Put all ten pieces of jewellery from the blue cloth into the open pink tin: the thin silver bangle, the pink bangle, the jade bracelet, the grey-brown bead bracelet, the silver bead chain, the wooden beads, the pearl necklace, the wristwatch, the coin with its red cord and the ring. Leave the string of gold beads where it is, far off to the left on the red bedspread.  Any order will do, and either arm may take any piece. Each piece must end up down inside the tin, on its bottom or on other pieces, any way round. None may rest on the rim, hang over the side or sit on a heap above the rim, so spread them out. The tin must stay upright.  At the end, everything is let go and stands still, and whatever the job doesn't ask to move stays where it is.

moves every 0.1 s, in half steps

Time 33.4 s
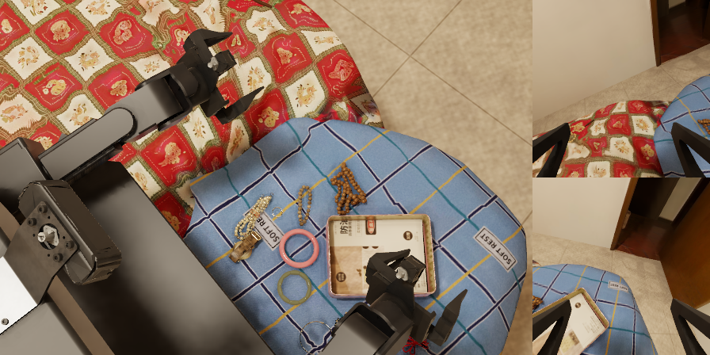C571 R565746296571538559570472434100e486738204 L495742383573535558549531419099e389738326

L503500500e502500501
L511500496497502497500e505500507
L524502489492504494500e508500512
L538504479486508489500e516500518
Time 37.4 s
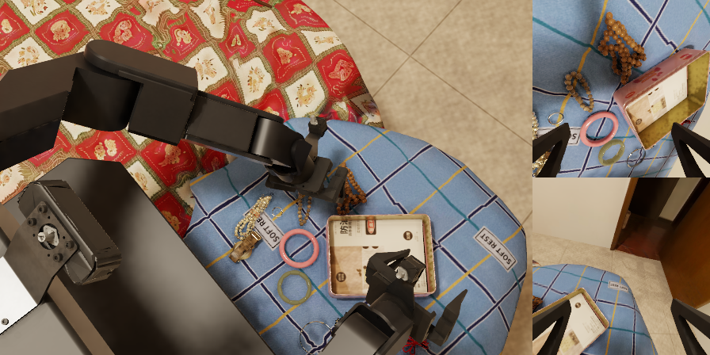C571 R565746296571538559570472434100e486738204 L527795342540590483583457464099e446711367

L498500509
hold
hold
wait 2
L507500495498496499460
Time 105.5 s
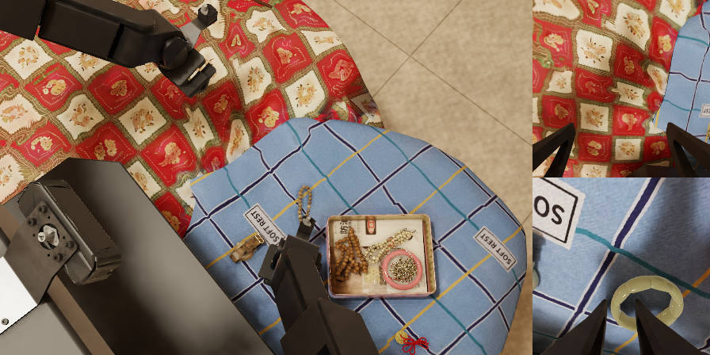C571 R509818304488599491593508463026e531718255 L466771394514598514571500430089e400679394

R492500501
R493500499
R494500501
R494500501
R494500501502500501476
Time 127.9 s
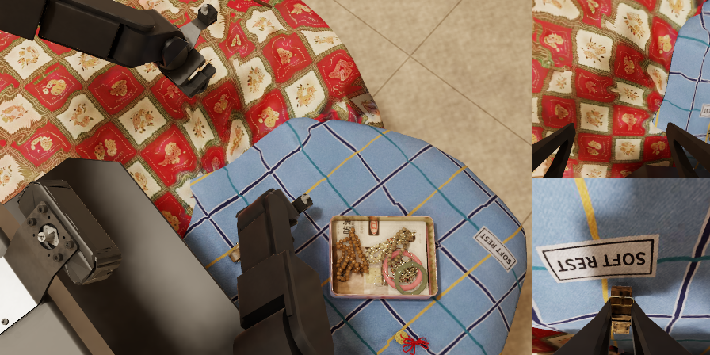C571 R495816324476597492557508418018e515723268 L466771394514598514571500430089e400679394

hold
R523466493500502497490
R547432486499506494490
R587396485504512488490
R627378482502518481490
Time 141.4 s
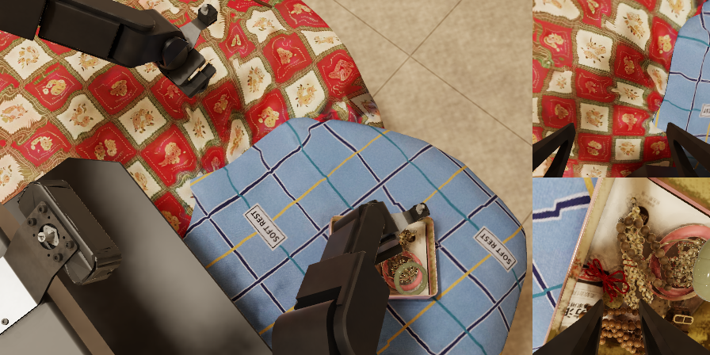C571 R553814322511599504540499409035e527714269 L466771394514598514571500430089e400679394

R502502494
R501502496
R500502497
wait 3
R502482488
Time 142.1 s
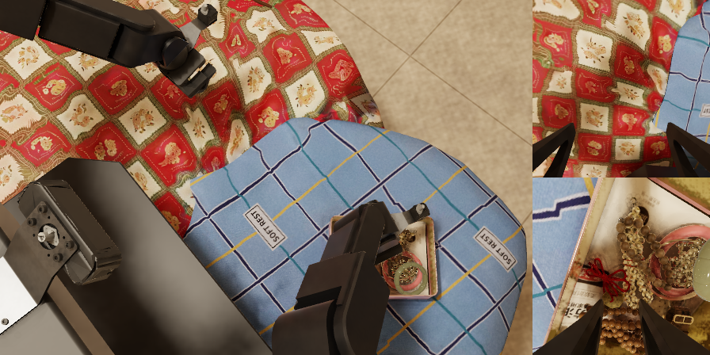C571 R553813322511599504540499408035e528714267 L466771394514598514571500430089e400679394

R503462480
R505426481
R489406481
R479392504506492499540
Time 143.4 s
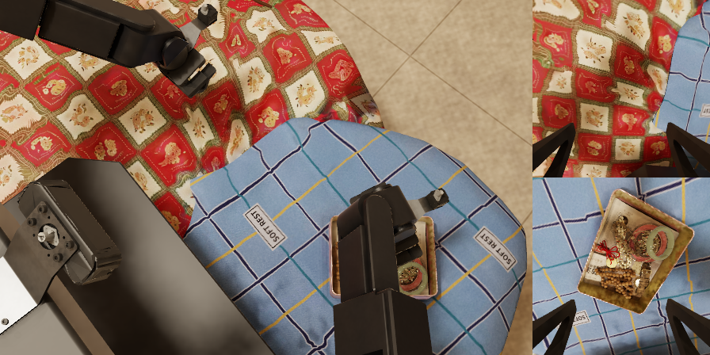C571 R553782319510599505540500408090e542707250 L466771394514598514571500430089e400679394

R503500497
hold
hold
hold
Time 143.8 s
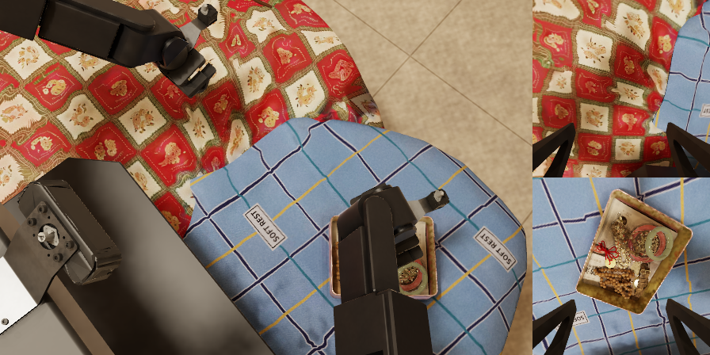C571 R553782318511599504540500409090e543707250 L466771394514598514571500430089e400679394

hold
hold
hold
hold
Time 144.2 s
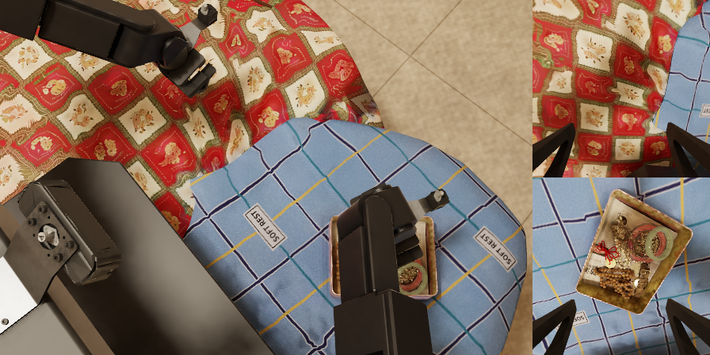C571 R553782318511599504541500409090e543707250 L466771394514598514571500430089e400679394

hold
hold
hold
hold
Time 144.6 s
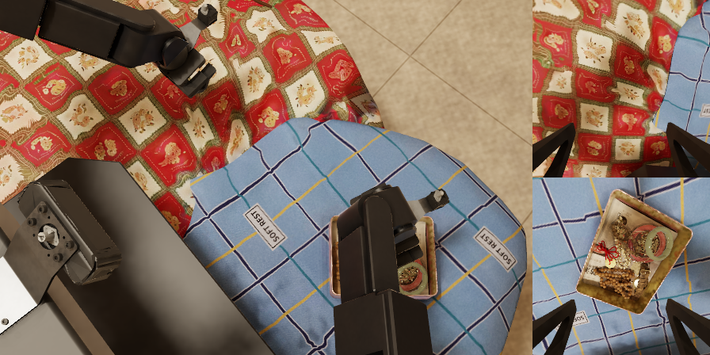C571 R553782318511599504541500409090e543707250 L466771394514598514571500430089e400679394

hold
hold
hold
hold
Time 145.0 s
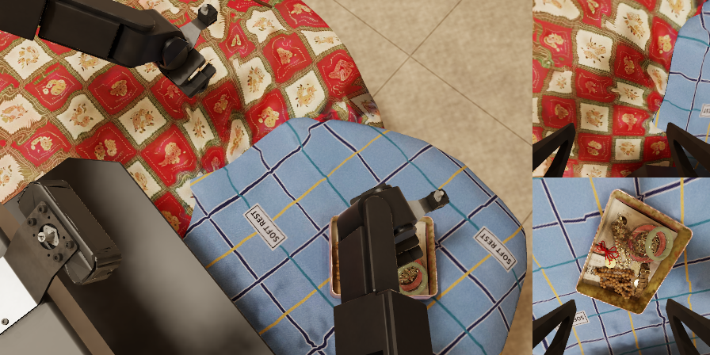C571 R553782318511599504541500409090e543707250 L466771394514598514571500430089e400679394

done
